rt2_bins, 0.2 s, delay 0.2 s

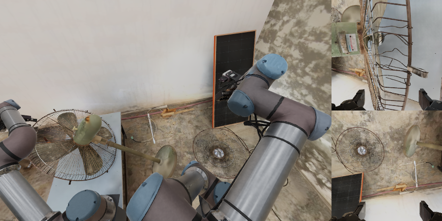R 375 -367 803, 47 1 -88, 1 100 2, 88. L 564 938 469, 37 -48 -80, -8 84 -54, 88. Camera -129 -56 1294, 68 -1 -73, -4 -100 -3

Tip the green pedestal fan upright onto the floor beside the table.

0 128 128 128 128 128 128 0 130 126 124 126 128 127 0
